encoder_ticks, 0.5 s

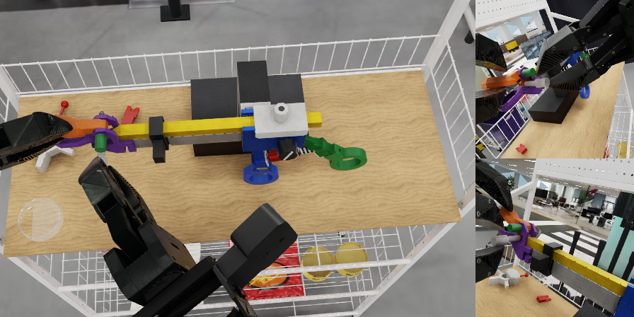R joints -38 -11 87 -101 -98 -52 -41, 499 167 215, 86 44 -24, -7 -37 -93, 21. L joints -33 63 -33 -87 -53 -51 -2, 538 213 243, 50 -77 -40, 11 52 -85, 20. Camera 239 38 774, 43 -3 -90, -8 -100 0
1618,1927,3039,901,931,1452,1587,21,1667,2762,1677,1062,1443,1463,2022,20

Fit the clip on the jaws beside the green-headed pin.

1630,1893,3070,829,998,1419,1528,26,1786,2863,1700,996,1658,1558,1958,26
